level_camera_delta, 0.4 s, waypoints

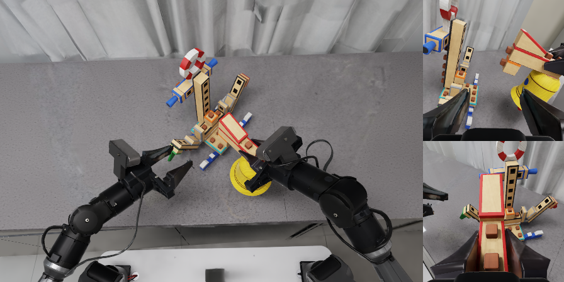R 73 607 263, -61 47 64, 73 2 68, 31. L -89 636 257, 73 24 64, 68 -34 -65, 66. Camera 888, -2 91 42, 100 2 0

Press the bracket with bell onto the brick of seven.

R500500500500500500469 L497437605506495496501
